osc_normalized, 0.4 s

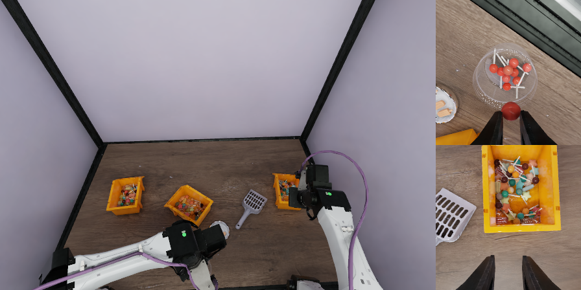R 289 -352 177, 48 -8 -87, -16 -99 0, 22. L 95 22 126, -1 -5 -100, -56 83 -4, 13. Camera -55 -30 873, 66 -5 -75, -5 -100 1

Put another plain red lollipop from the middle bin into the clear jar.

[0.000, 0.000, 0.000, 0.000, 0.000, 0.000, 0.51, 0.002, -0.019, -0.104, 0.016, -0.003, -0.004, 0.77]
